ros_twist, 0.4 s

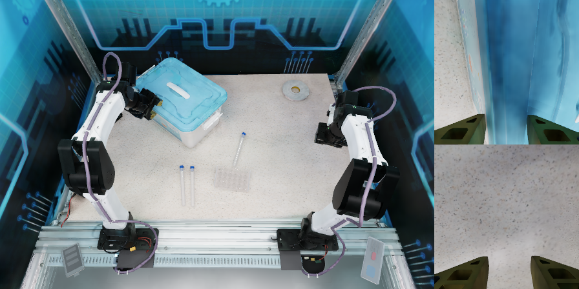R 318 -389 133, 24 -8 -97, -25 -97 1, 30. L 428 226 183, 40 -35 -85, 65 -54 53, 29. Camera -169 0 953, 50 0 -87, 0 -100 0

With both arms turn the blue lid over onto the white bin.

right_twist: {linear: {x: 0.000, y: 0.000, z: 0.000}, angular: {x: 0.00, y: 0.00, z: 0.00}}
right_gripper: {position: 0.030}
left_twist: {linear: {x: -0.004, y: 0.003, z: -0.001}, angular: {x: 0.00, y: 0.00, z: 0.00}}
left_gripper: {position: 0.012}
